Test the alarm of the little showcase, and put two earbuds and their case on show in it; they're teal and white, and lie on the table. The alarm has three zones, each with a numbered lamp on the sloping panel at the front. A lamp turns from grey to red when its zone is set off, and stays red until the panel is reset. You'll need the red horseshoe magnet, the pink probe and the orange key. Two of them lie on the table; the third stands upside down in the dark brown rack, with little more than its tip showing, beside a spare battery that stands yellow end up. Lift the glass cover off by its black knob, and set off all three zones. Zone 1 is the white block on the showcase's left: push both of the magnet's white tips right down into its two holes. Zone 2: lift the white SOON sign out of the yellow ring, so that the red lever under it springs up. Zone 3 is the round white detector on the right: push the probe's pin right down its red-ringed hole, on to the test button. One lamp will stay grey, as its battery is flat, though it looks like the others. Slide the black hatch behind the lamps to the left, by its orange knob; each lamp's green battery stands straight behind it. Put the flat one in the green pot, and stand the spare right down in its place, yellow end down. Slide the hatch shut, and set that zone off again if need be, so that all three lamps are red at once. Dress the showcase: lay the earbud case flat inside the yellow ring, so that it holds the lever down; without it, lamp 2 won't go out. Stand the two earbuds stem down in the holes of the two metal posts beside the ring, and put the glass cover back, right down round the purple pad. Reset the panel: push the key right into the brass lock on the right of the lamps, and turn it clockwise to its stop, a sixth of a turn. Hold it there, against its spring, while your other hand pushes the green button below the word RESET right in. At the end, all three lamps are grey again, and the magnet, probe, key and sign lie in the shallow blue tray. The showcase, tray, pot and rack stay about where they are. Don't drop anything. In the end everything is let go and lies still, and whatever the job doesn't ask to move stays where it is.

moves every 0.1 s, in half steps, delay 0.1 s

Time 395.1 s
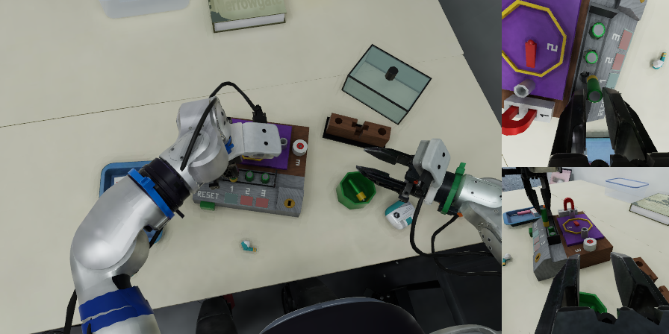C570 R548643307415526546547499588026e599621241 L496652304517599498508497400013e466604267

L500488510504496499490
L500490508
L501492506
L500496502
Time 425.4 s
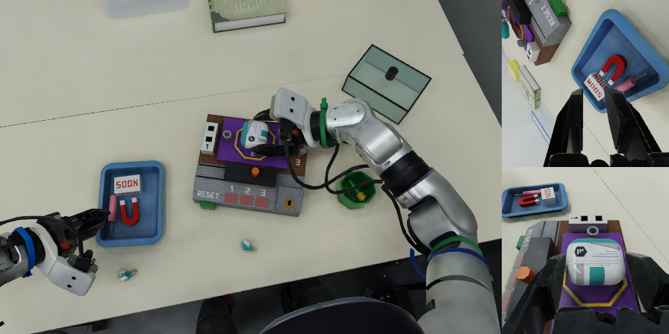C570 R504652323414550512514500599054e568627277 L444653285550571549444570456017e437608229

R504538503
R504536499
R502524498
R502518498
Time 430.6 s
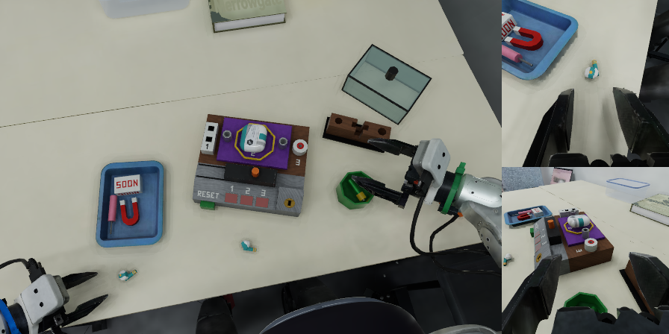C570 R547643307415526545546499589062e598624241 L441666259567561542552501415034e438614215

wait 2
L523518515
L546536532500502498500
L547540528
L533530517
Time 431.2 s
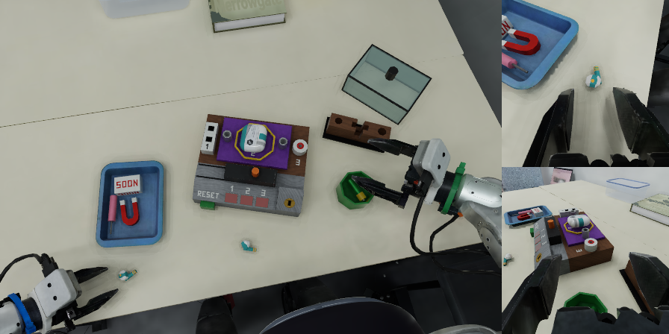C570 R547643307415526545546499589062e598624241 L446669262568560543552501415034e438616215

L515518507
L513510507
L507506506
L504502503
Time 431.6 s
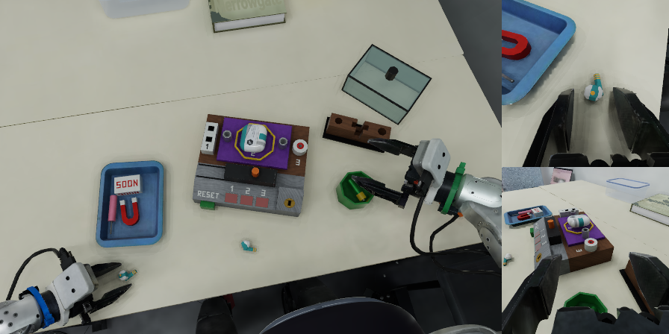C570 R547643307415526545546499589062e598624241 L449672263568560542552500415034e438617216

hold
hold
hold
L502500502500502502465
L502500502500500502465
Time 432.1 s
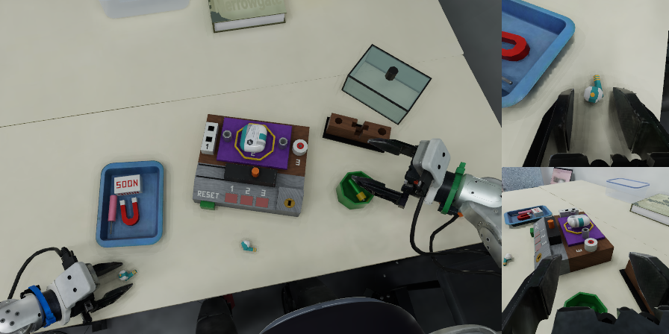C570 R547643307415526545546499589062e598624241 L449672264568560541551501414027e438617216

L500500500500500500479
L498500500500500500483
L496500499500500500483
L500500500500500500483
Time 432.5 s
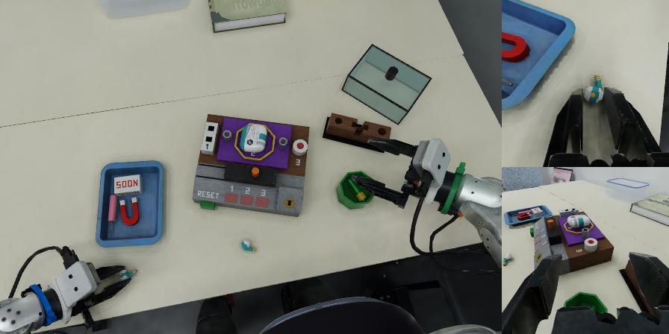C570 R547643307415526545546499589062e598624241 L449673264568561541551501414017e438617216

L500488500
L502478500
L495460513500508508490
L490446531502516519490
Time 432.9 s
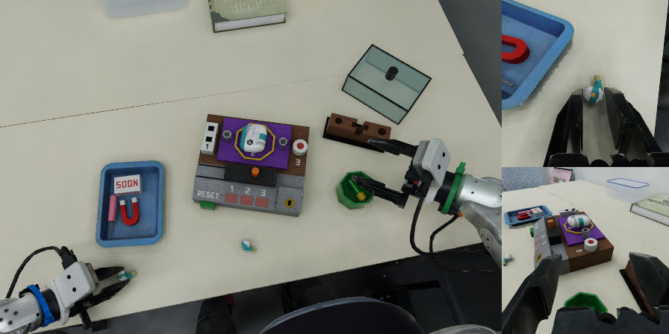C570 R547643307415526545546499589062e598624241 L449670264568561540550501414017e438615217

L489434553504534538490
L491430563506546552490
L501436574507554563490
L507446573508556569490
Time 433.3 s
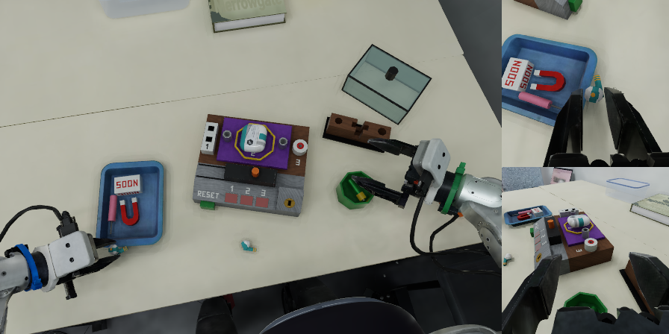C570 R547643307415526545546499589062e598624241 L448658274560574530529515405017e437608222

L519456577510558571490
L526462581512558572490
L533466587514556572490
L539470588516554573490
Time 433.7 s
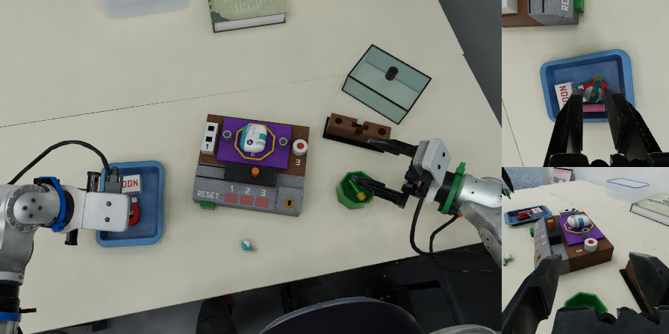C570 R547643307415526545546499589062e598624241 L452650289535592519485526404017e438606234

L550474592516552573490
L556474593518552573490
L566478595519550573490
L570482596521546574490
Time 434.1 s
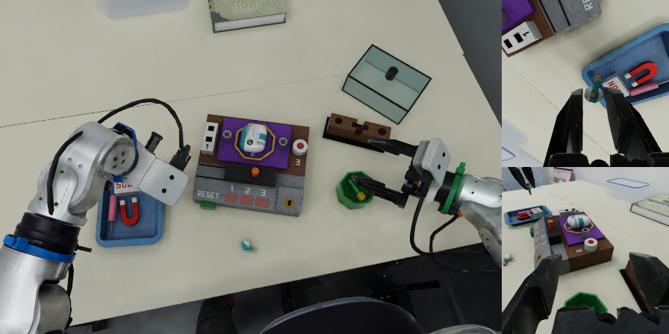C570 R547643307415526545546499589062e598624241 L464645305502597522444520419017e446606251

L585488591522542572490e599472586
L592492587522540570490e615472575
L592502566522530562490
L590510549519524555490
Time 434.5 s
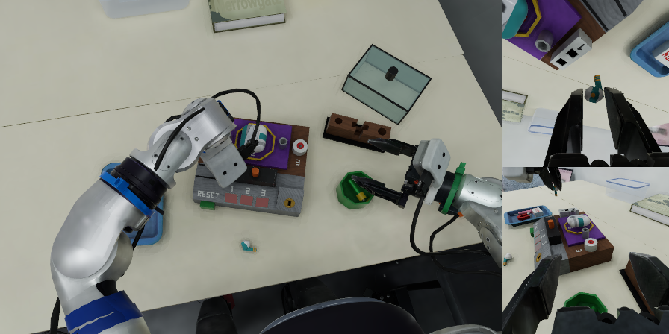C570 R547643307415526545546499589062e598624241 L481645319473589537420500441017e463603266

L565502530518514541490
L543494519514508530490
L516494513511502515490
L510500510509502508490
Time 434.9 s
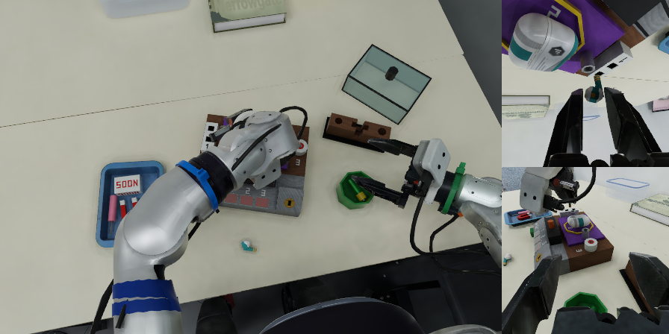C570 R547643307415526545546499589062e598624241 L493649323459580545416486448017e478605271

L502496511507502504490e508488502
L505494507505502503490e508488502
L507490504
L507488506
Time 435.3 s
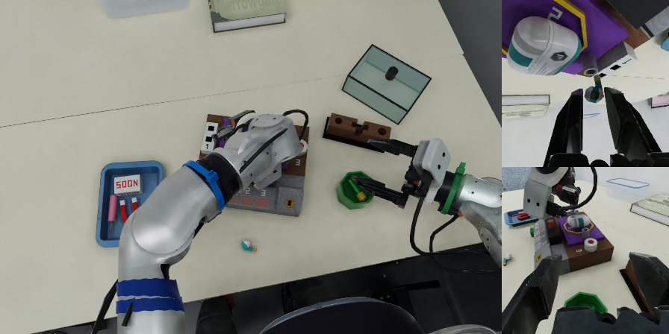C570 R547643307415526545546499589062e598624241 L493650323458578546416485448017e479605271

L509486506
L509486508
L507488506
L503492505
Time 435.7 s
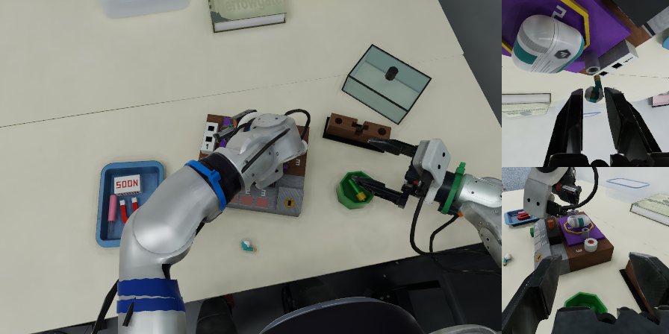C570 R547643307415526545546499589062e598624241 L493650324458578547416486448017e480604271

L502496502
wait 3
L500502500
L500504498
L500508498
L500512498
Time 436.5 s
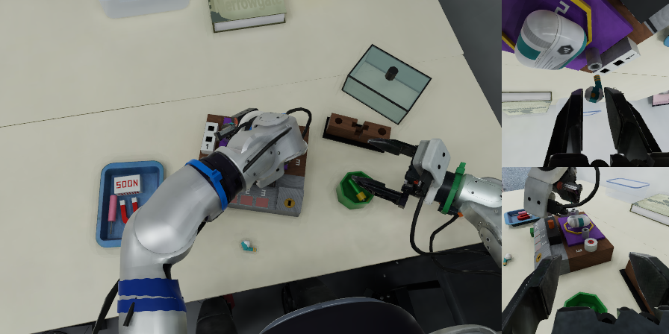C570 R547643307415526545546499589062e598624241 L494649324458577548416486448017e480604271

L498514500
L498516498
L496514499
L496514499e504494501
